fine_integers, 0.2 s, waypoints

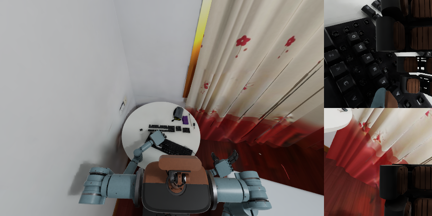R 276 -411 142, 78 1 -62, -4 100 -2, 144, tips -79 -43 124, -125 -203 92, -100 -217 87, -14 -82 62, 6 -92 53. L 442 80 35, 21 22 -95, 88 -46 9, 17, tips -71 83 99, -70 110 106, -46 115 102, -12 82 61, 8 92 54. Camera -103 67 1176, 64 1 -77, 3 -100 1
27637,-41067,14170,-537,22416,-74,14425,-7865,-4254,12366,-12502,-20340,9228,-10037,-21690,8659,-1419,-8179,6170,551,-9176,5268,44193,8041,3532,-25790,-15803,-4618,1670,-7095,8298,9947,-7034,11049,10588,-4556,11508,10240,-1206,8229,6085,829,9208,5409

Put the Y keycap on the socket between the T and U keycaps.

27638,-41063,14173,-537,22412,-70,14393,-7862,-4266,12363,-12551,-20410,9151,-10071,-21740,8599,-1419,-8179,6170,551,-9176,5268,44115,7998,2860,-25769,-15839,-4560,1493,-7154,8263,10003,-7035,11053,10592,-4549,11487,10229,-1207,8234,6097,830,9195,5375
